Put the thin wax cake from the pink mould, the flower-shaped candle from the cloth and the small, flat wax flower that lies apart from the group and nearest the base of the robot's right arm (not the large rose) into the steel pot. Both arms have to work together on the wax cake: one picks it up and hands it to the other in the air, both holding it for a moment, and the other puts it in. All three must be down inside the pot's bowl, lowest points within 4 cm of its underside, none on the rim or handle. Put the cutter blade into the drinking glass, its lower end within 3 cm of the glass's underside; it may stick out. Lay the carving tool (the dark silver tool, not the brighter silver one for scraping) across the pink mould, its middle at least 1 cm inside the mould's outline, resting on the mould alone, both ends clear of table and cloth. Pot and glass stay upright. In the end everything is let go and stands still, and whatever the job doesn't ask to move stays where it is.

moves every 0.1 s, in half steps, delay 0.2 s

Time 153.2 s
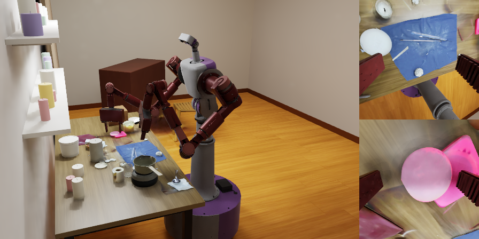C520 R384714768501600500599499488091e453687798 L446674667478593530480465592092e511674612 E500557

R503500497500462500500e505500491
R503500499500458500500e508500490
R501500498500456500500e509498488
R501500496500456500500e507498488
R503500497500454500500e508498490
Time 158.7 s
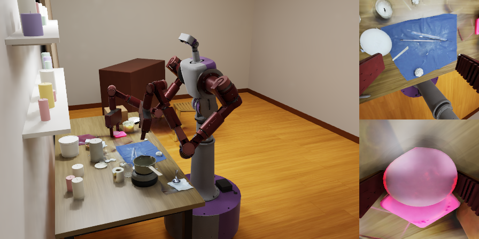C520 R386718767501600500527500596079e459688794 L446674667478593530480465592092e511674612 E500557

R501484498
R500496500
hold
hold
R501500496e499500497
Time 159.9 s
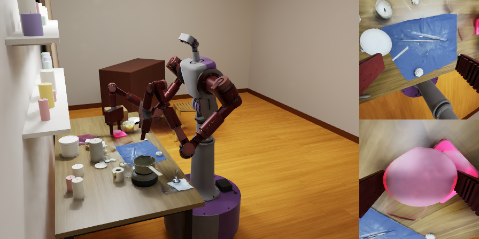C520 R390711757502599489541509591079e459686791 L446674667478593530480465592092e511674612 E500557

R545464419475528486500e519494477
R549456416474530484500e520494475
R552452417475530480500e520494475
R553448422476528478500e520492475
R553446426475526476500e522492476
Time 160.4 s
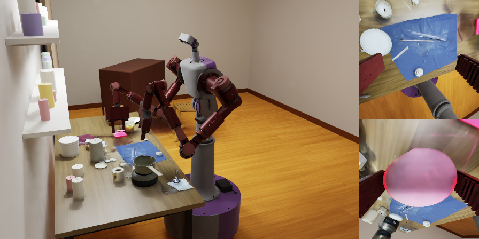C520 R403700733509593464569521570079e464684784 L446674667478593530480465592092e511674612 E500557

R556444431478526474500e521492478
R555444437480524473500e520492480
R553444443482520474500e520492480
R551446451484518475500e518492481
R544450461486516475500e516494485
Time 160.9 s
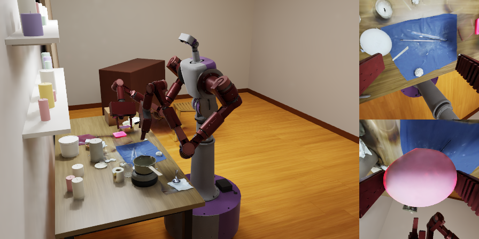C520 R416686716517582445586515549079e468682779 L446674667478593530480465592092e511674612 E500557

R539458470489512479500e514494486
R531466475491508484500e511494489
R522474481494506487500e507496492
R514484490496504492500e504498495
R505494498e503500499
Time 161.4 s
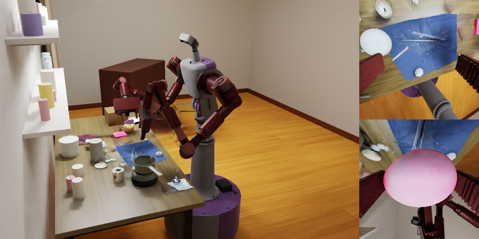C520 R426675707525571434593502537079e472681775 L446674667478593530480465592092e511674613 E500557

hold
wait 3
L475490544515498501500e487506523
L427462639551492502500e462518573
L395432704575490499500e447524612
L419436666562492496500e458516598
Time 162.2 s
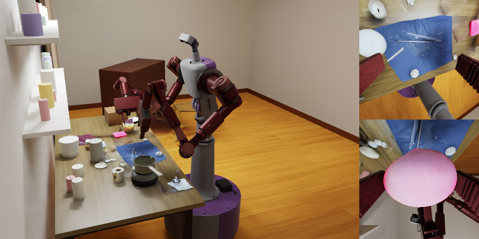C520 R427673706525570433593500536079e472680775 L442672674477589539478457587092e509675616 E500557

L467468575527498497500e482508547
L496494516
hold
hold
hold
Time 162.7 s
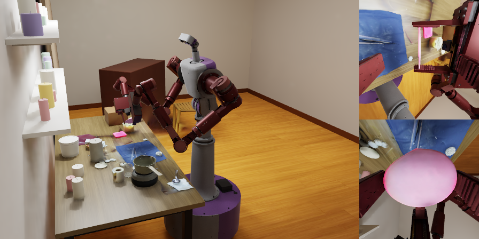C520 R427673707525570433594500535079e472680775 L429662701476572565475431567092e502677632 E500557

L496504505500500500460
L495508509500500500460
L496510509500500500460
L496510509500500500467
L497508507500500500483
L497506507500500500494
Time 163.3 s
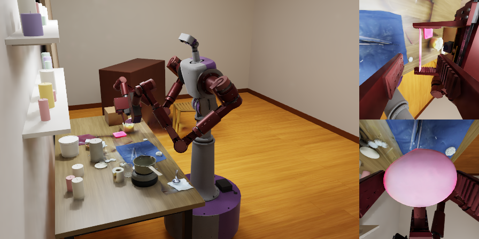C520 R427673707525570433594500535079e472680775 L429663702476572565475431568036e502678632 E500557

L497508507
L498506506
L496506505
L496506505
L498506506
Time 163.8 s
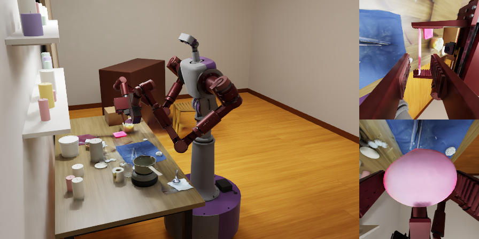C520 R427673707525570433594500535079e472680775 L428665703476572565475431568025e502678633 E500557

L499506504
L499504504
L498504506
L498506506
L498506506
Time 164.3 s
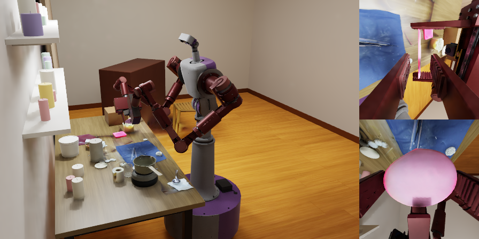C520 R427673707525570433594500535079e472680775 L427666705476572565475431568025e503679634 E500557

L499504504
L499504504
L498506506
L499504504
hold
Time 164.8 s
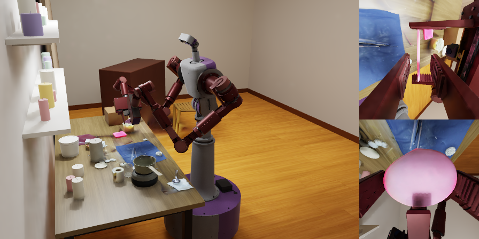C520 R427673707525570433594500535079e472680775 L426667706476572565475431568025e503679634 E500557

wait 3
L500502500500500500495
L500500500500500500495
L500500500500500500491
L500502500500500500491
L500502500500500500492
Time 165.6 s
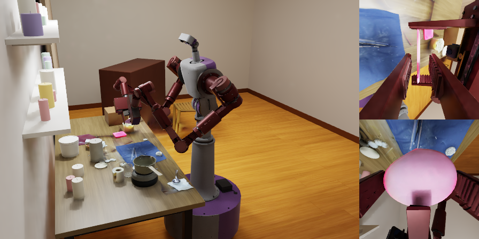C520 R427673707525570433594500535079e472680775 L426667706476572565475431568019e503679635 E500557

L500500500500500500494
L500500500500500500495
L500500500500500500495
hold
hold
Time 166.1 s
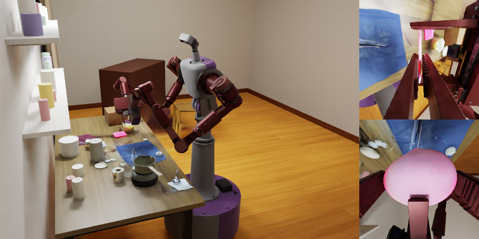C520 R427673707525570433594500535079e472680775 L426667706476572565475431568003e503679635 E500557

hold
hold
L500502500500500500506
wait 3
R500502500500500500514
R500502500500500500513
R500502500500500500505
hold
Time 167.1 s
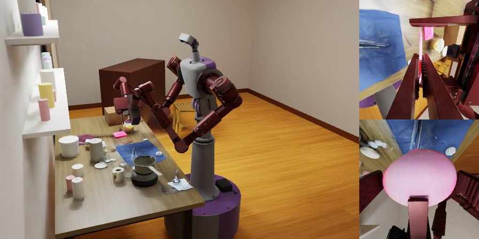C520 R427673707525570433594500535089e472680775 L426667706476572565475431568002e502679635 E500557

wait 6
L498468499e485486499
L501410498501500503500e456456498
L503398499e452450497
L502446501e477474500
L500488500
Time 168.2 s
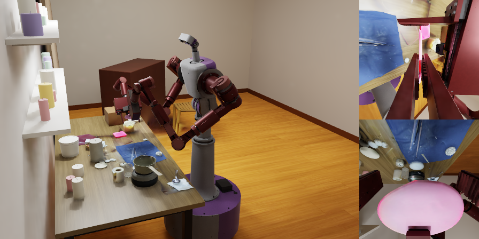C520 R427673707525570433594500535091e472680775 L426654706475572565475430567003e498675634 E500557

hold
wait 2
L500508478503494499500e515512489
L497528416508478496500e549536461
L505552338511456493500e596560427
L526572271510438491500e641570403
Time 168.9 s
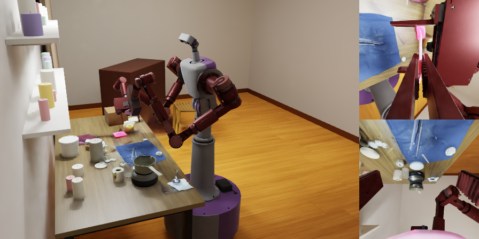C520 R427673707525570433594500535091e472680775 L426654702473570566473429565003e500674632 E500557

L559578234504430489500e676562395
L593572223497428490500e697540396
L618552241490432492500e701516407
L624528282485442494500e682494425
L607508339484458496500e644480447
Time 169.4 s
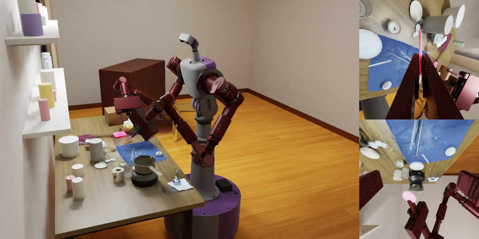C520 R427673707525570433594500535091e472680775 L440670639445571543438430535003e537687609 E500557

L569500406488474498500e587482468
L526500465494490498500e533490487
L505500493
hold
hold
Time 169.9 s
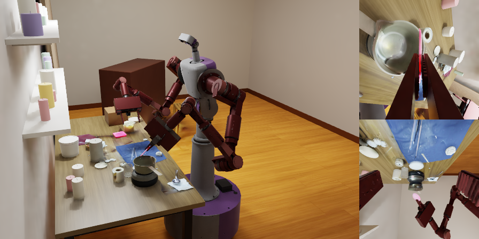C520 R427673706526570433593500536091e472680774 L460672609437576520428434522003e567684598 E500557

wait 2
L497522501e525502503
L497570501e572502508
L504608501e605498512
L510594502e588492510
L508546501e541494505
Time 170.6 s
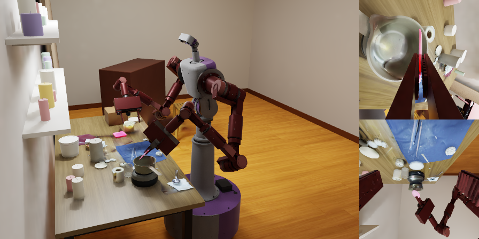C520 R427673706525570433594500535091e472680775 L458683610437575520429433523003e573684599 E500557

L504510500
L500502500
hold
hold
L500500500500500500518
L500500500500500500518
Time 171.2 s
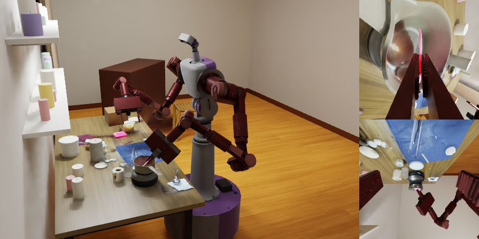C520 R427673706526570433593500536091e472680775 L460689611438576521428435523003e583683600 E500557

L500500500500500500506
hold
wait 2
L507492498
L512484496
L515480495
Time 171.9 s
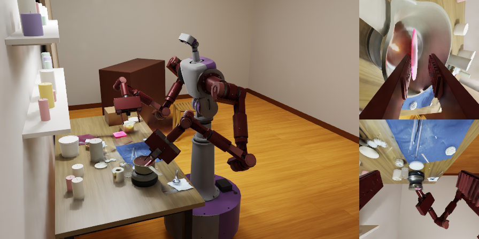C520 R427673706526570433593500536091e472680775 L460689610438576520428435523020e583683600 E500557

L515480495
L515480495
L515480495
L510488497
L503496499
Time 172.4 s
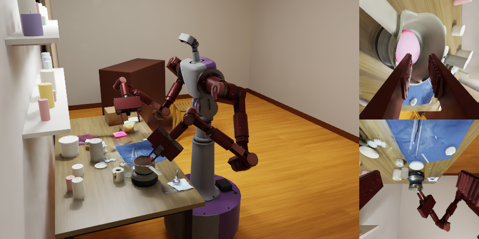C520 R427673706526570433593500536091e472680775 L464684609438576520428435523020e584682598 E500557

hold
hold
R504506495504500500500e497500501
R513526488517500500500e490502505
R522554483536502501500e482504508
R523582483550506504500e474504512
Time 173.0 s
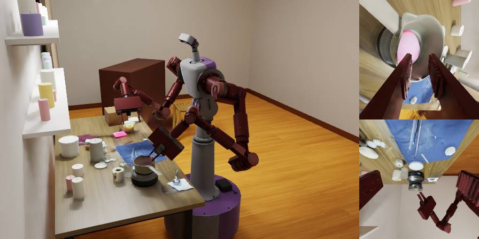C520 R429675705526572435593499536091e472681775 L464683609438576520428435523020e585681598 E500557

R517602494558510511500e470506516
R507614511562516517500e467506520
R492612527561520521500e466506521
R481602540554518522500e467504520
R476578540542516520500e475502516
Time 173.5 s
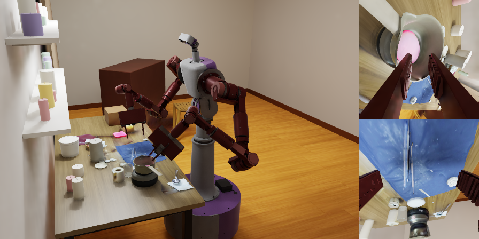C520 R433699705514596475597491522091e466682779 L464683609438576520428435523020e584681598 E500557

R481546527525510514500e483502511
R492518510509504505500e494500504
R497504503
hold
hold
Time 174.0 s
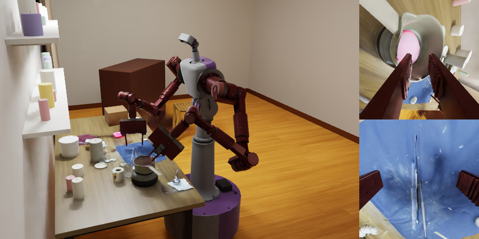C520 R429713711501600500599499511091e461683782 L464683609438576520428435523020e584681598 E500557

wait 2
R500506500500500500495
R499510502500500500495
R499510502500500500492
R497510501500500500492
R499510502500500500492
R499508502500500500492e488502510
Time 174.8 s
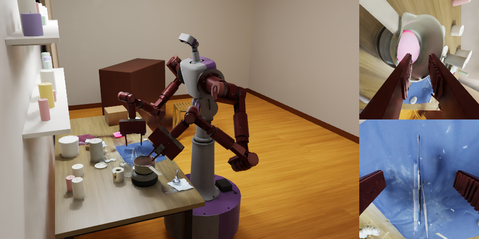C520 R428714711501600499599499511083e461683782 L464683609438576520428435523020e584681598 E500557

R499508502500500500492e485500511
R499510502500500500492
R500508500500500500492
R500508500500500500492
R500508500500500500492
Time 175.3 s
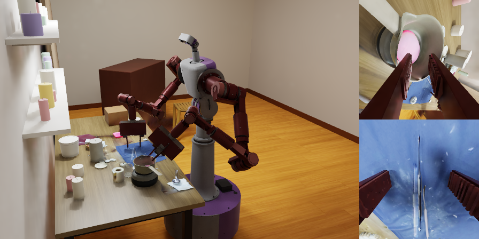C520 R428716712500600500599500511067e460684784 L464683609438576520428435523020e584681598 E500557

R500506500500500500492
R500504500500500500492
R500506500500500500492
R500508500500500500492e489500507
R500508500500500500492e488500508
